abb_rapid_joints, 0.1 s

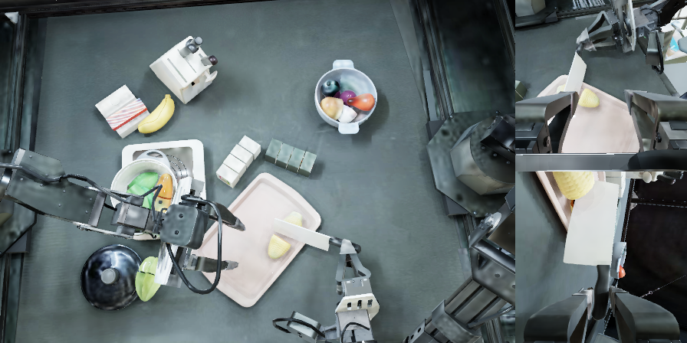R joints 50 39 4 -41 108 55, -141 -182 70, 95 3 -31, 30 12 95, 15. L joints -15 3 37 0 -8 0, -130 1 145, -23 -83 -51, -96 28 -1, 48. Camera -213 -29 798, 29 -2 -96, -8 -100 -1
T_ROB_R: MoveAbsJ [49.7,38.9,4.3,-40.8,107.5,54.7], vmax, fine, tool0;
T_ROB_R: g_MoveTo 14.9;
T_ROB_L: MoveAbsJ [-14.8,2.9,36.7,0.0,-8.3,0.0], vmax, fine, tool0;
T_ROB_L: g_MoveTo 47.7;

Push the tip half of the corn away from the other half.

T_ROB_R: MoveAbsJ [49.4,37.4,3.4,-41.7,108.5,54.7], vmax, fine, tool0;
T_ROB_R: g_MoveTo 0.0;
T_ROB_L: MoveAbsJ [-15.7,1.1,37.5,0.3,-7.9,-0.2], vmax, fine, tool0;
T_ROB_L: g_MoveTo 48.8;
